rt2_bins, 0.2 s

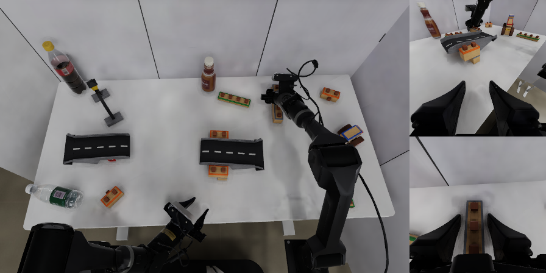R 577 -284 18, 70 -5 -71, -8 -100 -1, 54. L 143 28 53, 67 -58 -47, -66 -75 -1, 47. Camera 2 13 852, 43 -1 -90, -2 -100 0

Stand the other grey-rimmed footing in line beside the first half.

0 128 128 128 128 128 128 117 128 128 128 128 128 128 133
